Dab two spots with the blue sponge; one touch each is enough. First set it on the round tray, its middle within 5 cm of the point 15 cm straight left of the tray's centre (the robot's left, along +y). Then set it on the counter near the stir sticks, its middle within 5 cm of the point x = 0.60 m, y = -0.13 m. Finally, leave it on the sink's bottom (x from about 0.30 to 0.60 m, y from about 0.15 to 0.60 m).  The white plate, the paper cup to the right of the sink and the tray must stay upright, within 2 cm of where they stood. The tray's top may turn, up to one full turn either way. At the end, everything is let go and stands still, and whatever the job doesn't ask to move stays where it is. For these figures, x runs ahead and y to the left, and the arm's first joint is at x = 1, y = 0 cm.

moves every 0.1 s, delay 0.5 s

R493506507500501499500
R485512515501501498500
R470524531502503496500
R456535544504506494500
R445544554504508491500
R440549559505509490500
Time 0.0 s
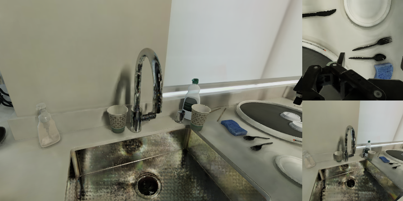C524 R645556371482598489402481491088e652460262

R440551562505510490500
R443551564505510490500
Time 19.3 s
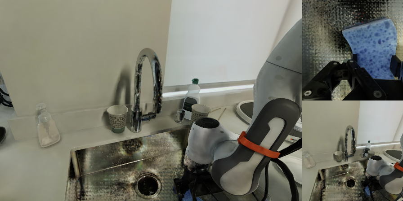C524 R544646344500600500402500479055e597487312

R505427496
R507426495
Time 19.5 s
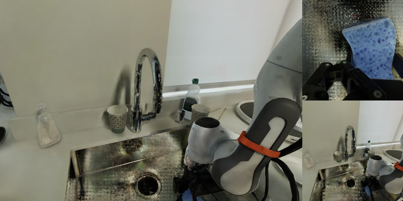C524 R543646344499600501402499479072e598486312

R507428494
R507436494
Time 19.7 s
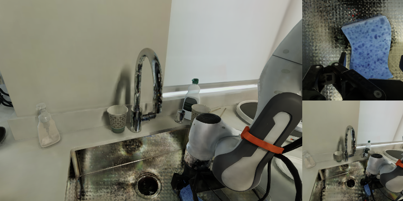C524 R543641345499600501402499480087e600483310

R506444494498498499500
R505464494498498499500
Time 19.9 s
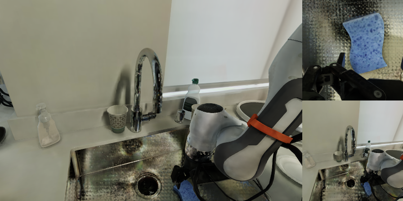C524 R542631345499600502402499480088e605478307

R504481494497498500500
R503494494497498500500
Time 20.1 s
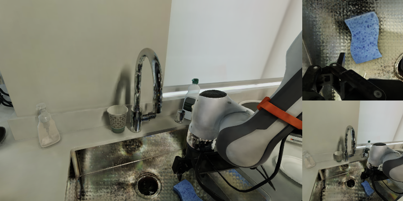C524 R542621345499600502402499481088e611472301

R502501495496498500500
R500502496497498500500
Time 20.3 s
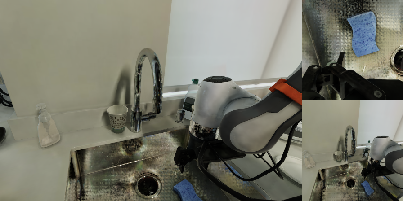C524 R543611345499600502402500481088e616468296

R499501497497498500500
R498500498
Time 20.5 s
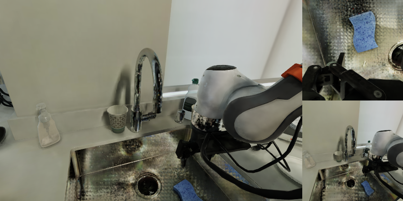C524 R543604345500600503402500481088e619466292

R498500499
R498500500
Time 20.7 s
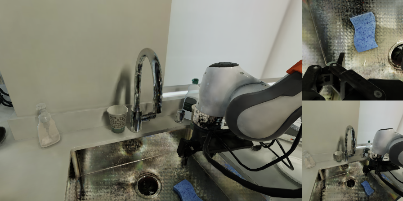C524 R544603345500600503402500481088e620465291

R498500501
R497500502
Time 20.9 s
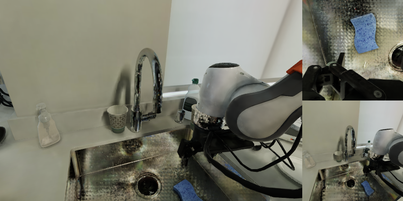C524 R544604344500600502402500480088e621465291

R497500502
R498500502
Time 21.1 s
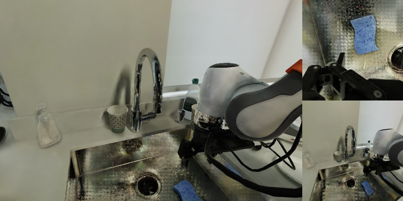C524 R545604344500600500402500479088e621465291

R498501501
hold
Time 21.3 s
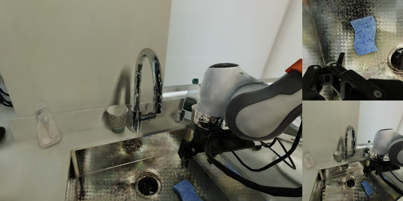C524 R545604343500600500402500479088e621465291

R499502500
hold
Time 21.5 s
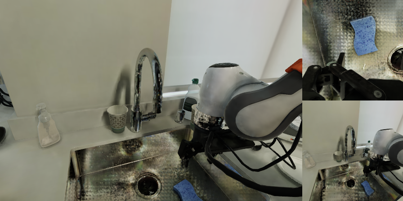C524 R545604344500600500402500479088e621465291

hold
hold
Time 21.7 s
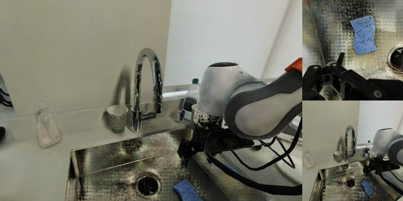C524 R544603344500600500402500479088e621465291

hold
hold
hold
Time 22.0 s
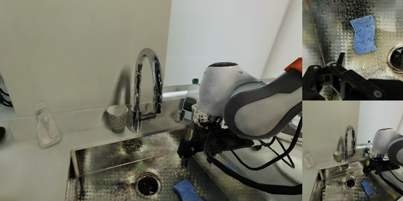C524 R544603344500600500402500479088e620465292

hold
hold
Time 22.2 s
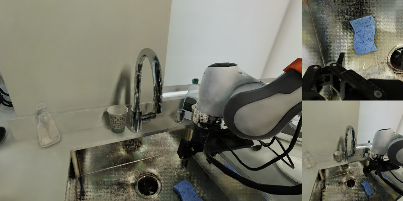C524 R544604344500600500402500479088e620465292

hold
hold
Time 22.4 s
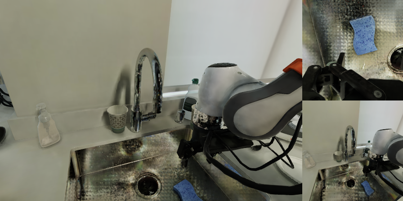C524 R544604344500600500402500479088e620465292

hold
hold
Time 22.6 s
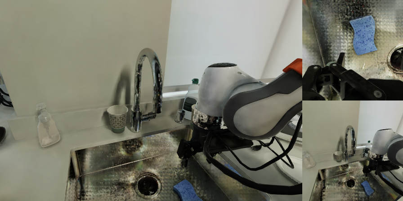C524 R544604344500600500402500479088e620465292

hold
hold
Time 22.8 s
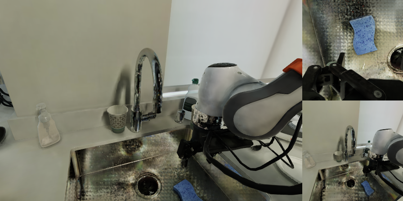C524 R544604344500600500402500479088e620465292

hold
hold
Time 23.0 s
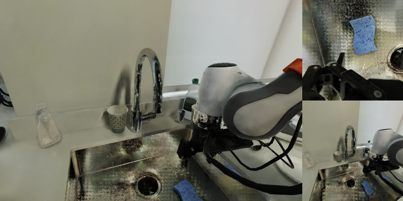C524 R544604344500600500402500479088e620465292

done
